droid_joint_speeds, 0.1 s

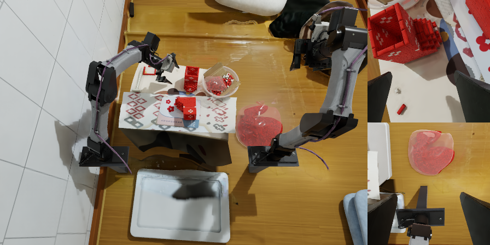R joints -12 85 110 -88 -6 -9, 271 -445 304, 46 1 -89, -1 -100 -2, 87. L joints -27 127 105 -48 55 87, 387 72 97, -20 -82 -54, -87 40 -29, 86. Camera -240 6 991, 38 2 -92, 0 -100 -2

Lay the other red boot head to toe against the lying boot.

[0.00, 0.00, 0.00, 0.00, 0.00, 0.00, 0.00, 0.23, 0.15, -0.20, 0.84, 0.50, -0.83, 0.01]
